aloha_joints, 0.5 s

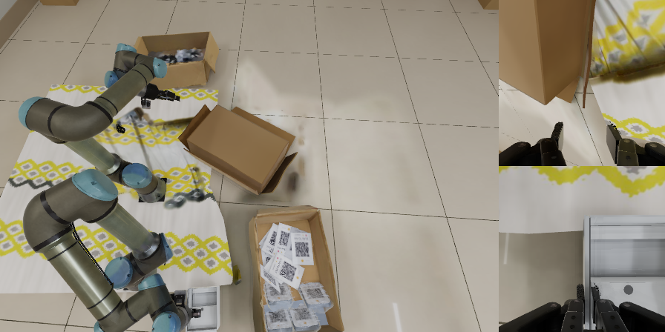R joints 32 -112 144 -122 -90 32, 255 -367 88, 0 1 -100, 100 2 0, 9. L joints 158 -90 101 -316 119 169, 159 616 273, 63 28 -72, -76 41 -50, 50. Camera 513 -247 1218, 2 43 -90, 100 -5 0
[2.759, -1.573, 1.759, -5.510, 2.079, 2.947, 0.57, 0.561, -1.956, 2.512, -2.126, -1.578, 0.555, 0.11]

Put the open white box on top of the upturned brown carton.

[2.759, -1.573, 1.759, -5.510, 2.079, 2.947, 0.57, 0.579, -1.974, 2.481, -2.084, -1.578, 0.573, 0.00]
